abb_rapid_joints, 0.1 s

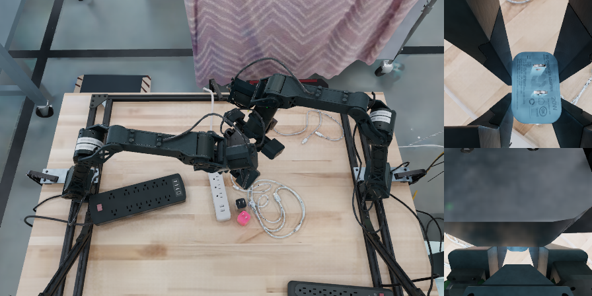R joints -21 113 101 -67 -27 117, 76 -41 169, -36 32 -87, 70 71 -3, 28. L joints -2 117 102 -51 -25 -41, 58 -24 155, 40 -38 -83, -71 -71 -2, 28. Camera -327 31 1037, 43 -1 -90, -1 -100 1
T_ROB_R: MoveAbsJ [-21.4,112.5,100.8,-67.2,-27.0,116.8], vmax, fine, tool0;
T_ROB_R: g_MoveTo 28.4;
T_ROB_L: MoveAbsJ [-1.6,117.2,101.7,-51.0,-24.5,-40.7], vmax, fine, tool0;
T_ROB_L: g_MoveTo 27.7;

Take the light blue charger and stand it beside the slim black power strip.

T_ROB_R: g_MoveTo 0.0;
T_ROB_L: g_MoveTo 60.4;
